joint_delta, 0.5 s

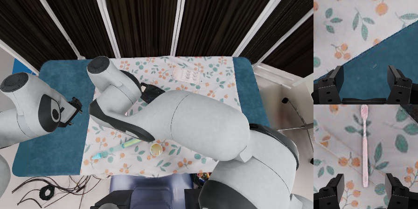R joints 19 34 26 -94 -17 124 6, 517 193 151, 0 0 -100, -1 -100 0, 50. L joints 12 -3 6 -141 0 138 95, 452 395 174, 0 0 -100, -84 54 0, 53. Camera 242 34 859, 36 -2 -93, -2 -100 2

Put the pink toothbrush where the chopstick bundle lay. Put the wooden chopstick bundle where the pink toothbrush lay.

done
